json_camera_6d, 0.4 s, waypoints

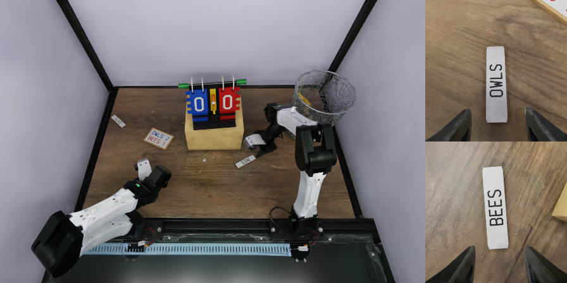R 188 46 1034, -40 62 67, -42 -78 48, 42. L -270 150 978, -28 -17 94, 92 -34 21, 43. Camera 959, -1 -52 -86
{"right": {"position": [0.188, 0.046, 1.034], "rotation": [-0.819, 0.092, -0.567, -0.416, -0.775, 0.475], "gripper": 0.042}, "left": {"position": [-0.270, 0.150, 0.978], "rotation": [-0.285, -0.924, -0.254, 0.916, -0.341, 0.213], "gripper": 0.043}}

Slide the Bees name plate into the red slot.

{"right": {"position": [0.176, 0.062, 1.008], "rotation": [-0.898, -0.287, -0.333, 0.089, -0.860, 0.503], "gripper": 0.042}, "left": {"position": [-0.270, 0.150, 0.978], "rotation": [-0.285, -0.924, -0.254, 0.915, -0.342, 0.215], "gripper": 0.044}}
